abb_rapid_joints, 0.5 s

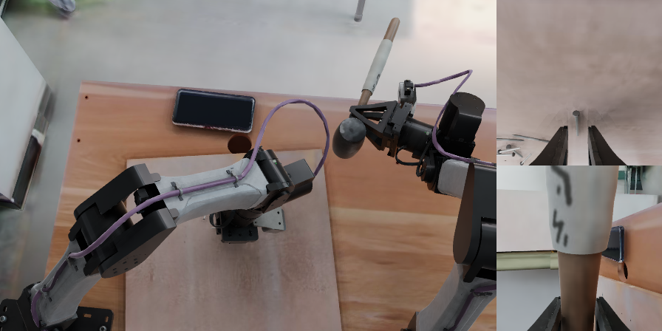R joints -6 114 48 36 -71 60, 410 -190 134, 38 91 -16, -4 -16 -99, 22. L joints -56 129 92 -71 -7 21, 207 36 32, -7 32 -94, -98 -20 0, 13. Camera -41 -34 1064, 34 3 -94, 9 -100 0
T_ROB_R: MoveAbsJ [-5.6,113.9,48.5,35.7,-70.8,60.1], vmax, fine, tool0;
T_ROB_R: g_MoveTo 21.6;
T_ROB_L: MoveAbsJ [-56.2,128.9,91.9,-71.1,-7.1,21.2], vmax, fine, tool0;
T_ROB_L: g_MoveTo 13.4;

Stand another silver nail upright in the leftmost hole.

T_ROB_R: g_MoveTo 0.0;
T_ROB_L: MoveAbsJ [-56.2,132.9,91.5,-70.8,-7.2,21.2], vmax, fine, tool0;
T_ROB_L: g_MoveTo 0.0;
